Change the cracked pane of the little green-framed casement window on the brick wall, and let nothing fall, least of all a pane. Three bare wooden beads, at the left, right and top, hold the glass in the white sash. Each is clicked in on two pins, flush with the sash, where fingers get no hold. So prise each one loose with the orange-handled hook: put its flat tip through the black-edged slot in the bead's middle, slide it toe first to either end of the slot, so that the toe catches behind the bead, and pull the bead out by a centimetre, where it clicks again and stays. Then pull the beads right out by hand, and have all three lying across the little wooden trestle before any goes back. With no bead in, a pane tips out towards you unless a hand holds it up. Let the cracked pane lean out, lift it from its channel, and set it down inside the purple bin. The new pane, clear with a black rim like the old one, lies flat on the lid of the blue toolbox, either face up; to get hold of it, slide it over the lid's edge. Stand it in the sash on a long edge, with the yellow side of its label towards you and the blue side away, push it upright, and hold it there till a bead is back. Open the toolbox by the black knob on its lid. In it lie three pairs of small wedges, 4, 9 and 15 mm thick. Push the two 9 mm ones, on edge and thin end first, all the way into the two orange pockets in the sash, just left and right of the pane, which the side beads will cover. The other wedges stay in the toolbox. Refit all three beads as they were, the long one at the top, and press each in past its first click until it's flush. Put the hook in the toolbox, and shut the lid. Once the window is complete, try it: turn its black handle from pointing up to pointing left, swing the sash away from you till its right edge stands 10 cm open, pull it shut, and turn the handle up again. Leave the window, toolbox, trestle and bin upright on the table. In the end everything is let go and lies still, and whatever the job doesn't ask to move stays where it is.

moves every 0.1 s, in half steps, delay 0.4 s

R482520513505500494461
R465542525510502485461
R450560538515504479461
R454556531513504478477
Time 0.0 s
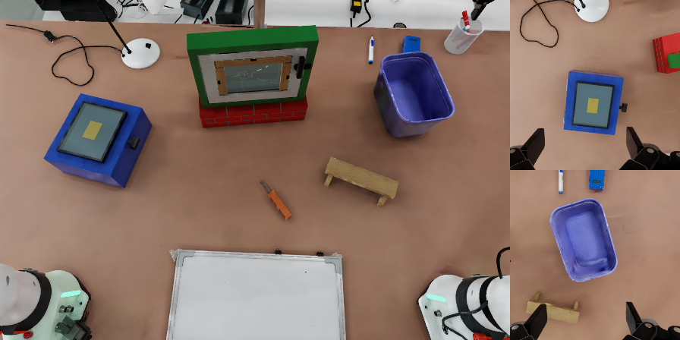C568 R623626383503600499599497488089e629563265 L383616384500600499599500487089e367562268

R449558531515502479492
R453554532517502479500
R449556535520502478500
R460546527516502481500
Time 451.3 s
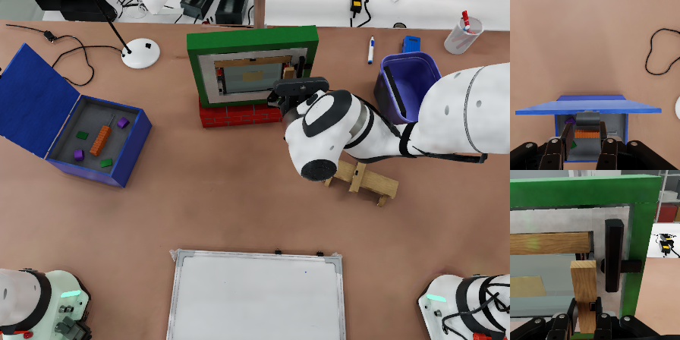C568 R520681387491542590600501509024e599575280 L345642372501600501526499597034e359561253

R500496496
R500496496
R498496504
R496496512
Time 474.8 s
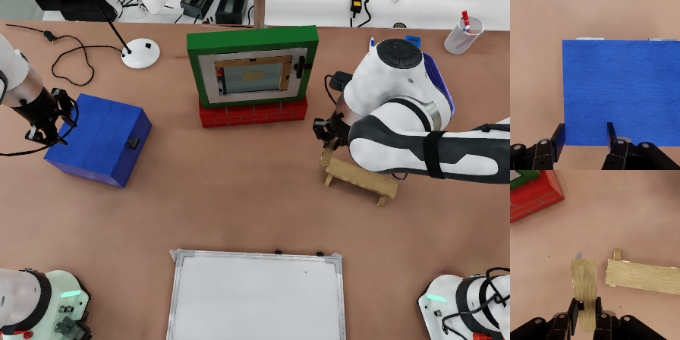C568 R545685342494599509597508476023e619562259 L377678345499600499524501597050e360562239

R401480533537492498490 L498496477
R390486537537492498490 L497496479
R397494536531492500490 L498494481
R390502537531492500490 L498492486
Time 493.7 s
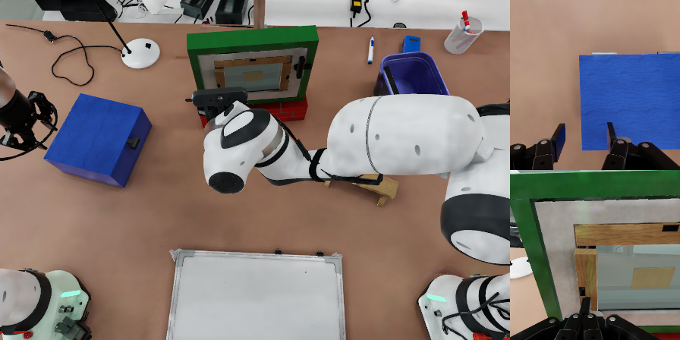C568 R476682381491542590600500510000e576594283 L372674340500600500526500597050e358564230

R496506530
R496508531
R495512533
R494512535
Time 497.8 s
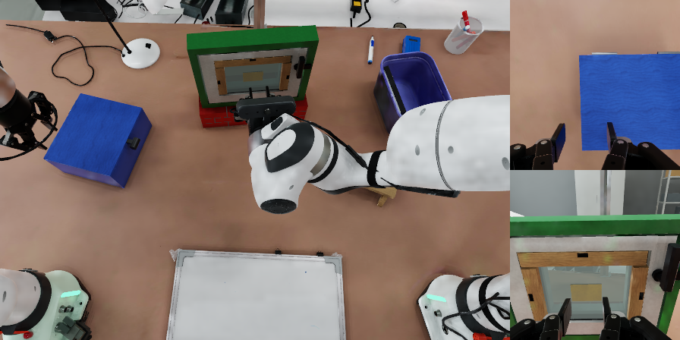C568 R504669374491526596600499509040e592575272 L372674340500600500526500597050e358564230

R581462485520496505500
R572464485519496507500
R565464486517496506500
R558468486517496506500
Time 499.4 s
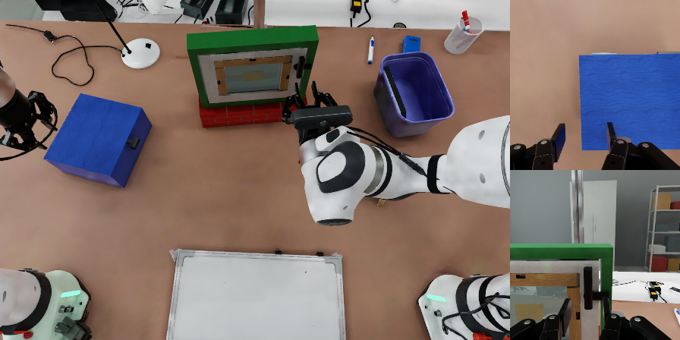C568 R529662373492509599600498508040e604567265 L372674341500600500526500597050e358564230

R489500513502494505500
R489500513502494505500
R490500511502494505500
R493502510
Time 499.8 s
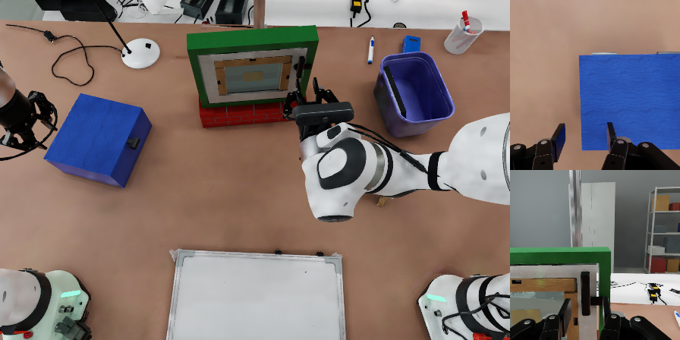C568 R530661374492508599600499508040e604567265 L372674341500600500526500597050e358564230

R496504509
R496504504
R497502501
hold
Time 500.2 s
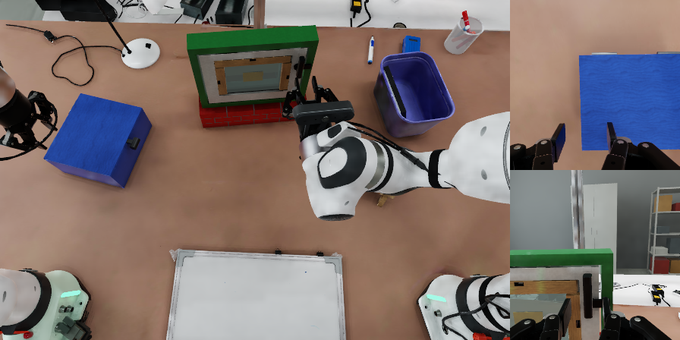C568 R529660375490507599600500510040e604567266 L372674341500600500526500597050e358564230

hold
hold
hold
hold
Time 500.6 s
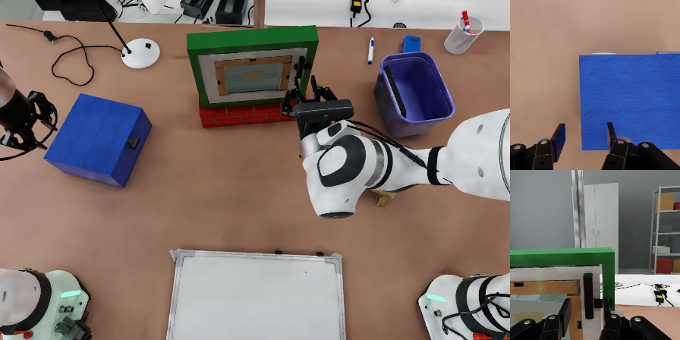C568 R529661376490507599599501510040e604568266 L372674341500600500526500597050e358564230

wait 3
R496500516503500499500
R496500530
R496500540
R497504537
R497508537501502498500
R496510534
R497510532
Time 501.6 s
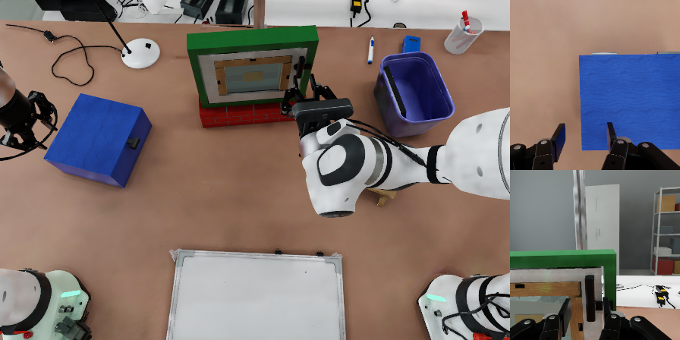C568 R528660378489506599599501511040e603568267 L372674341500600500526500597050e358564230

R498510530
R498508530
R499508529
R499506529
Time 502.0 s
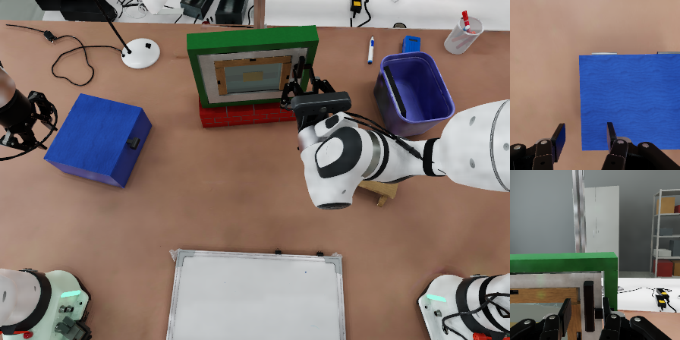C568 R528660382489505599599501511040e602569269 L372674341500600500526500597050e358564230

R500506522
R498506517
R499506511
R500506509
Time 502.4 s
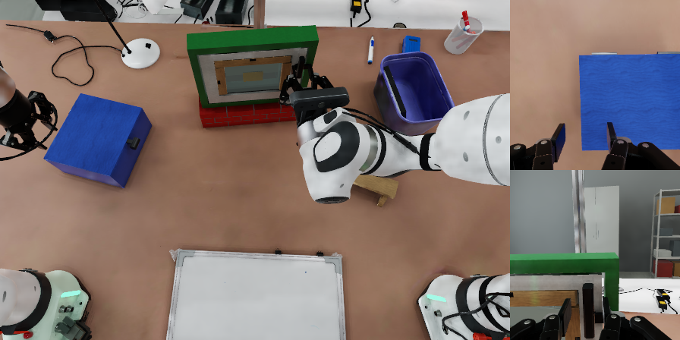C568 R527660385490505599599500510040e601570270 L372674341500600500526500597050e358564230

R501506507
R501506507
R501504507
R501504507
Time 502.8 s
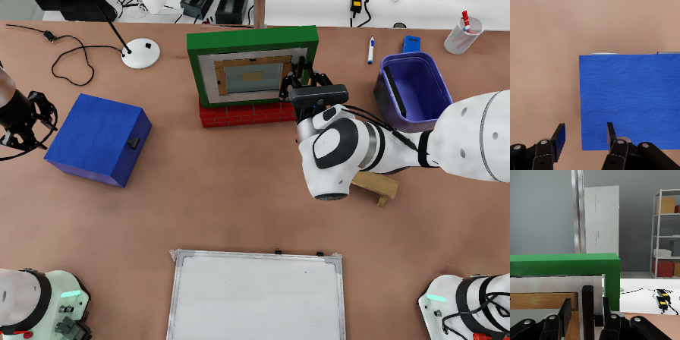C568 R527661386490505599599500510040e600571271 L372674341500600500526500597050e358564230

R500502504
hold
hold
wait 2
R501498498502500501460
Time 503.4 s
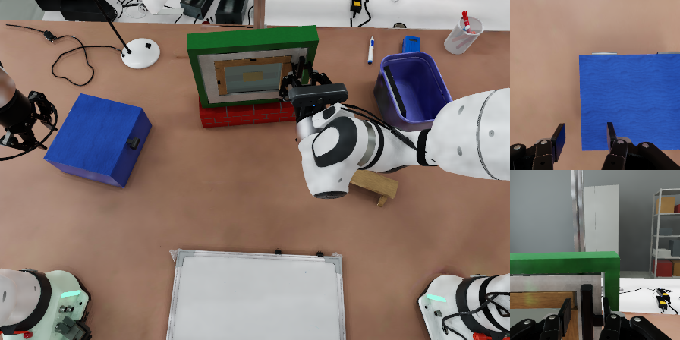C568 R527661387490506599599500510040e600571272 L372674341500600500526500597050e358564230

R501498498502500501460
R501498498502500501461
R501498498502500501476
R501498498502500501486
R501498498502500501486
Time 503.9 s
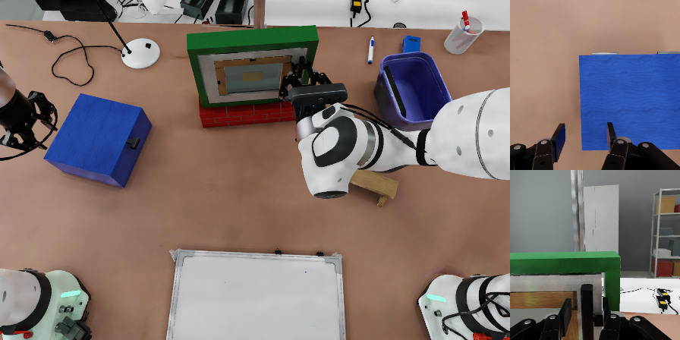C568 R527661387490506599599500510023e600571272 L372674341500600500526500597050e358564230

R501498498502500501486
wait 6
R497500496503502486490
R493500496503502472490
R488500496505502458490
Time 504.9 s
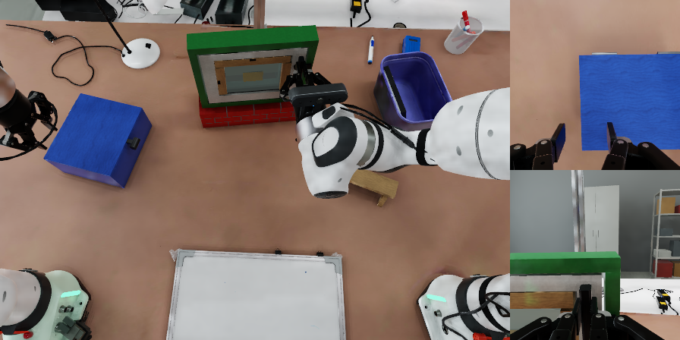C568 R527661387490505599599500510014e600571272 L372674341500600500526500597050e358564230

R487502496504504451490
R484502496503504448490
R486504497504506446490
R486504497503506445490
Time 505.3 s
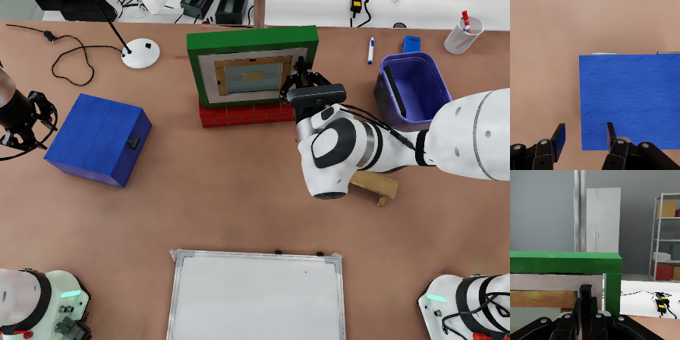C568 R527661387490504599599492511014e599571272 L372674341500600500526500597050e358564230

R487506496502508447490
R487506496502508447490
R488506496503508448490
R488508496503508448490
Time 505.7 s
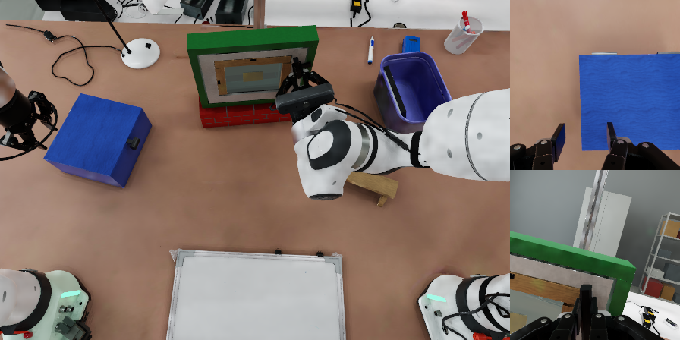C568 R525662387490503599594468511014e598572273 L372674341500600500526500597050e358564230

R488508496503508448490
R490510497504508446490
R490510497503508445490
R490510497503508445490
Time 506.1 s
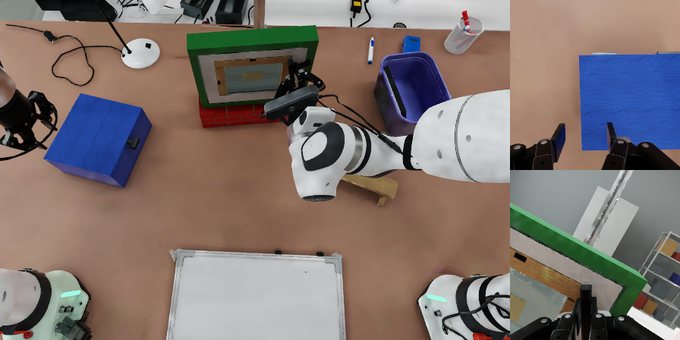C568 R523663387491502600583446508014e595574273 L372674341500600500526500597050e358564230

R492512498502508447490
R493512496503508448490
R495512497503508448490
R495512497504510446490
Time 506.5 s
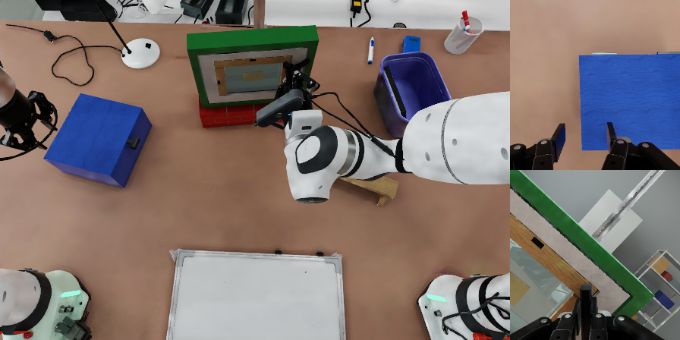C568 R521664386493501600567426506014e593575274 L372674341500600500526500597050e358564230

R496512498503510445490
R496514498503510445490
R498514499502508447490
R498514499503508448490
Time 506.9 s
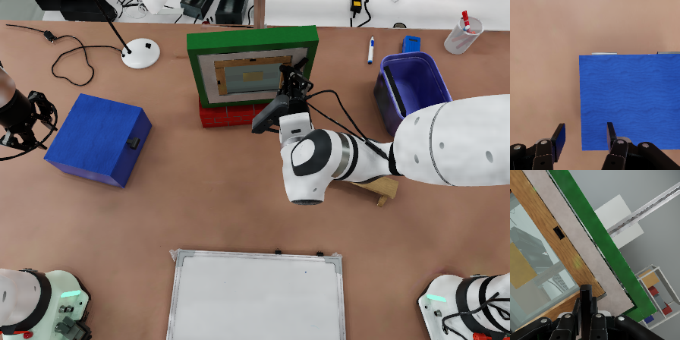C568 R520666386493499600548412503014e591577275 L372674341500600500526500597050e358564230

R500514500503508448490
R501514498504510446490
R503514499504510446490
R503510499502508461490
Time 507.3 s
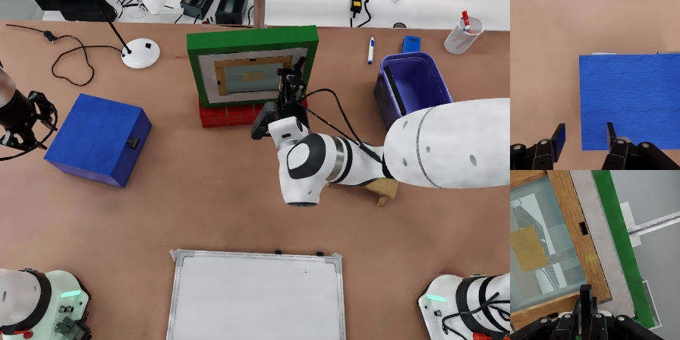C568 R519668386494498600525403500014e588579275 L372674341500600500526500597050e358564230

R503504499499508475490
R503502499498508486490
R503500499498508490490
R503500499498508490490
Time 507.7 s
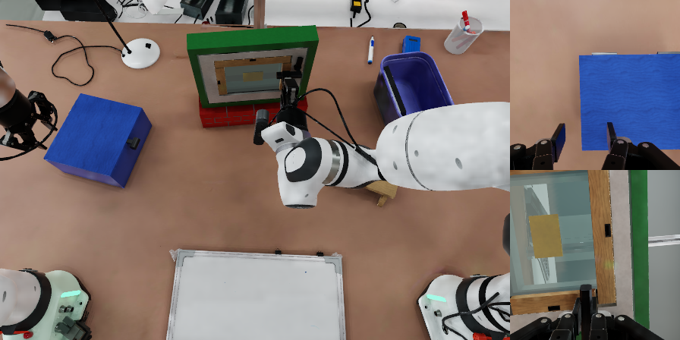C568 R519670386494496600501400496014e586580275 L372674341500600500526500597050e358564230

R507500526498504490490
R513498551497498492490
R513498578498494495490
R513496600498490495490
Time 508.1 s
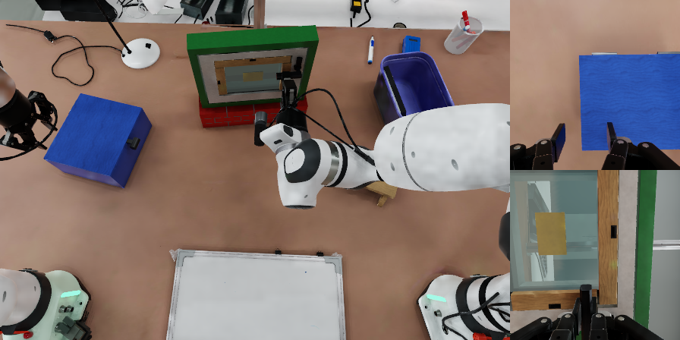C568 R519670386495496600500400496014e586581275 L372674341500600500526500597050e358564230

R509496607500488496490
R505496603499488497490
R502496590499490497490
R500496567500494500490
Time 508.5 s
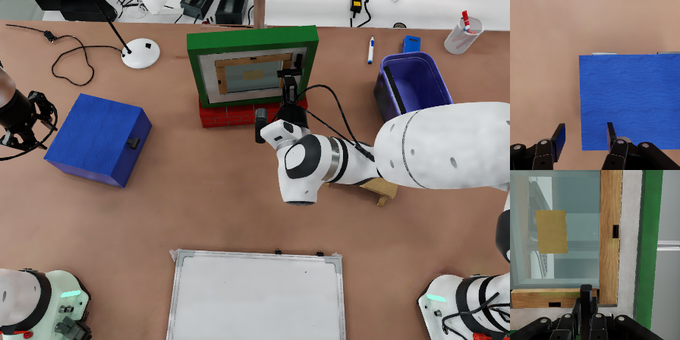C568 R520670391493497600497400497014e586581277 L372674341500600500526500597050e358564230

R498494557500494500490
R497494550
R497494547499494497490
R497494547499494497490
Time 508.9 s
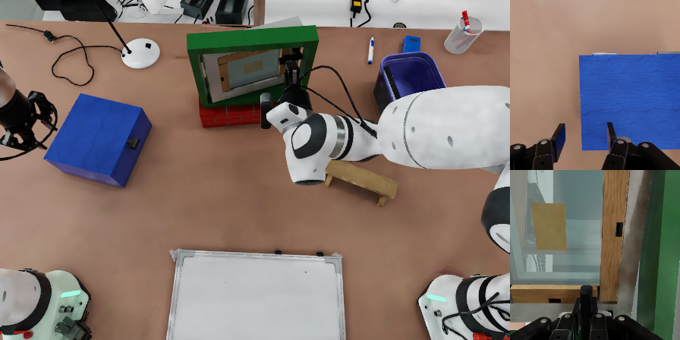C568 R520670402489497599497400497014e586583280 L372674341500600500526500597050e358564230

R495494547499492497490
R495494547501492498490
R496494545500494500490
R495494542
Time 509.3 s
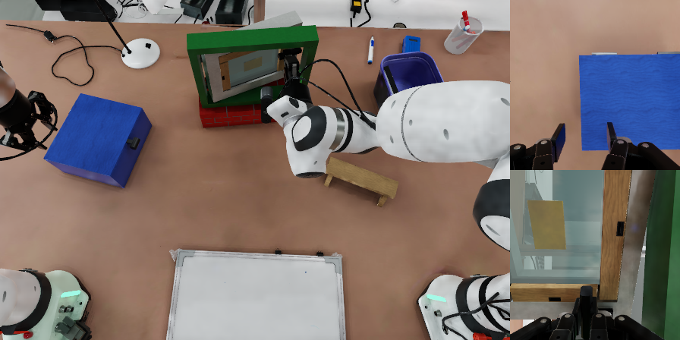C568 R520670405488497599497400497014e586584282 L372674341500600500526500597050e358564230

R496494536
R496494530
R498494526
R497494523
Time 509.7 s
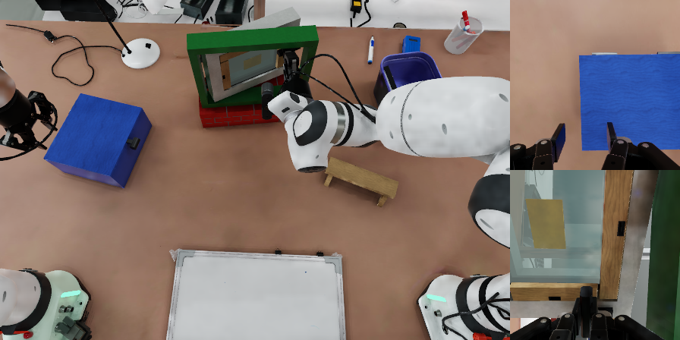C568 R520670408486497599497400497014e585585284 L372674341500600500526500597050e358564230

R498494521
R498494521
R499494520
R499494515
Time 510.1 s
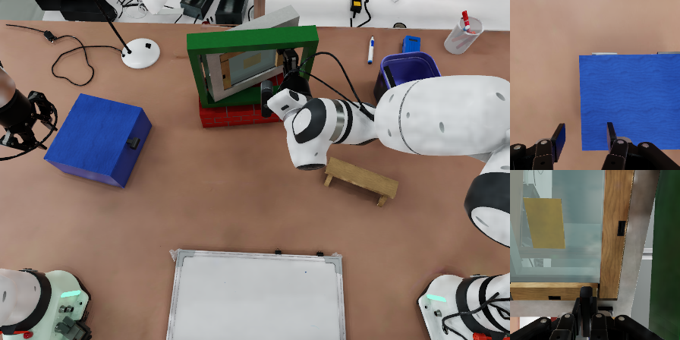C568 R520670409486497599497400496014e585586284 L372674341500600500526500597050e358564230

R500494509
R501494503
R502494501
R503494499
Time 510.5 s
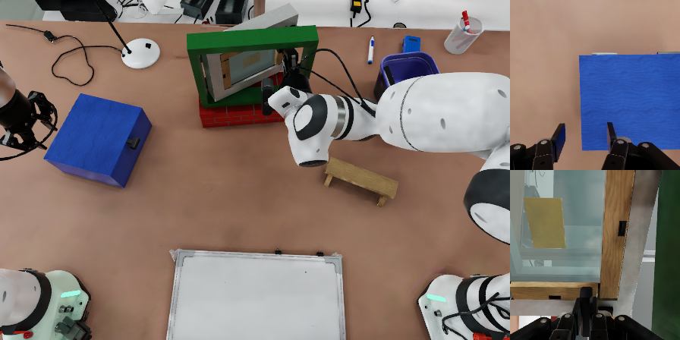C568 R519670412484498599496400497014e586586285 L372674341500600500526500597050e358564230

R503494499
R506492474499504506490
R510492449499506511490
R512492426498510513490
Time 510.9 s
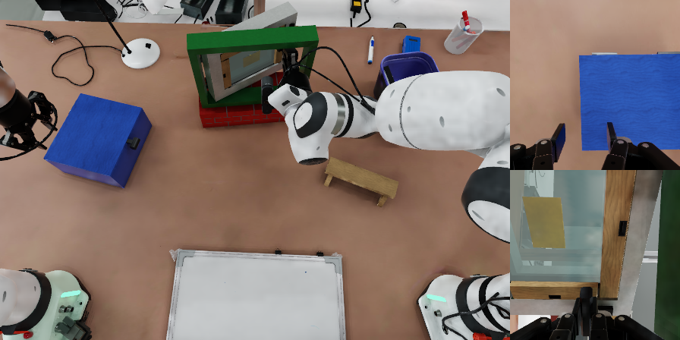C568 R519670412484498599497400497014e586587285 L372674341500600500526500597050e358564230

R513494402499514511490
R510494385497514510490
R507496374497512505490
R501496373496510503490
R496496377497508501490
R496496400497506501490
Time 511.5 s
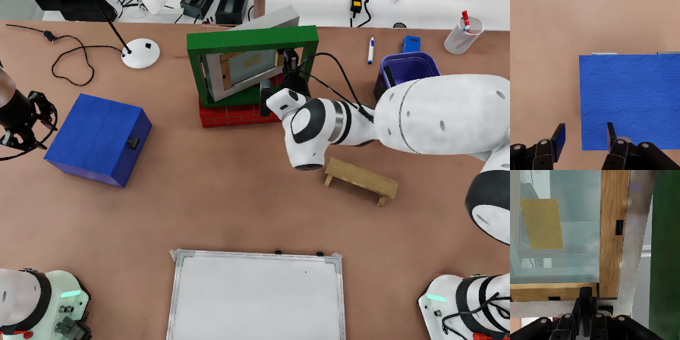C568 R520670407490496599501400497014e585585284 L372674341500600500526500597050e358564230

R496498409
R496498418496502498490
R497498425
R501498427
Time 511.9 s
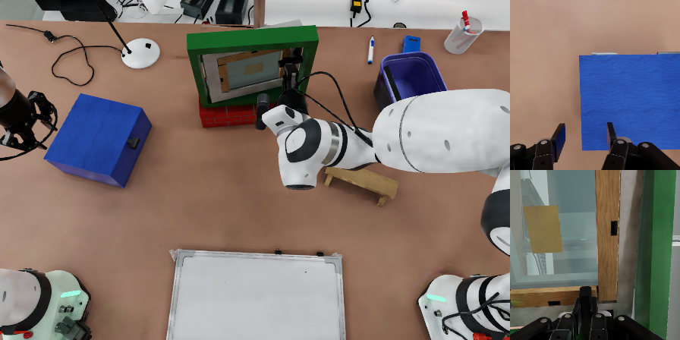C568 R520670395496496600503400496014e585583279 L372674341500600500526500597050e358564230

R503498430
R504500433
R507500436
R509500437
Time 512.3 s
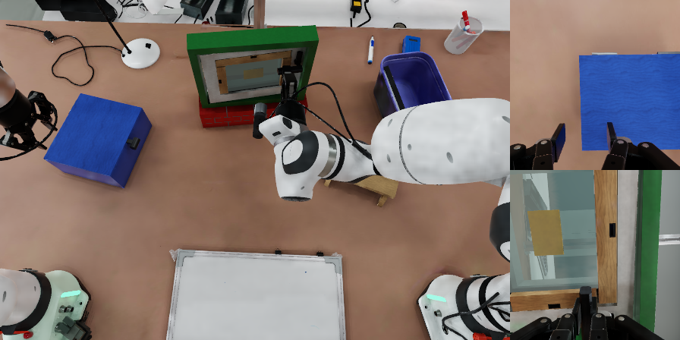C568 R519670390497496600503400497014e585582277 L372674341500600500526500597050e358564230

R511500436
R513500437
R513500437
R513500437
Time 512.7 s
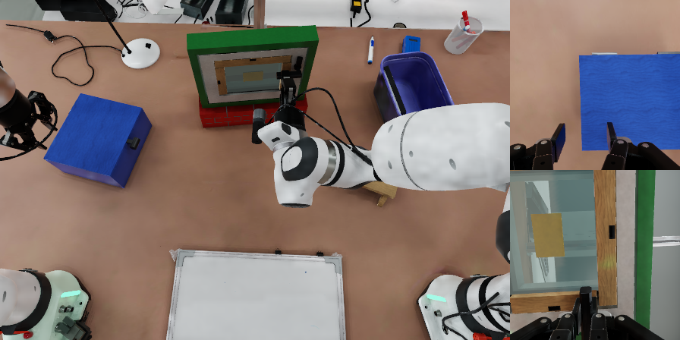C568 R518670387497496600503400497014e585581276 L372674341500600500526500597050e358564230

R513500437
R513500437
R513500437
R513500437
R513500437
R513500437
R511496456496502513490
R510490476496502527490
R510486476493500541490
R512486477492500547490
R512484477490500551490
R512486477490498551490
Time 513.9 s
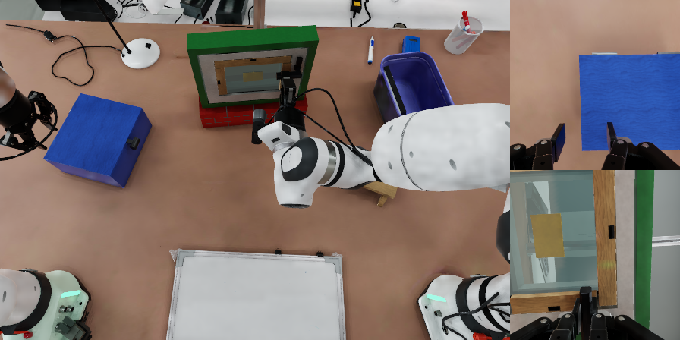C568 R518669387497496600506400497014e585581275 L372674341500600500526500597050e358564230

R514486476489498553490
R514486476489498553490
R514488476489498553490
R515488474490498551490
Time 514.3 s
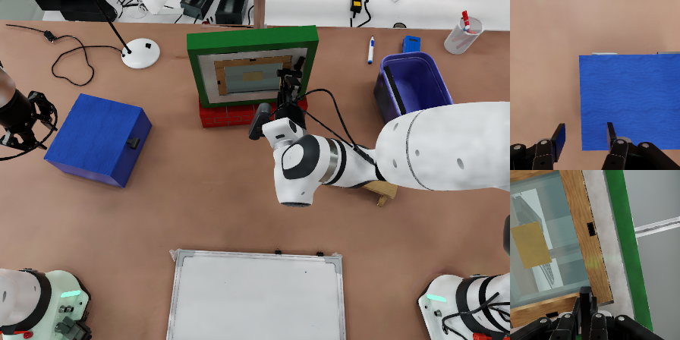C568 R519667387497497600529404498014e587580275 L372674341500600500526500597050e358564230

R515490474490496551490
R517490475490496551490
R517490475491496554490
R518492478491494554490
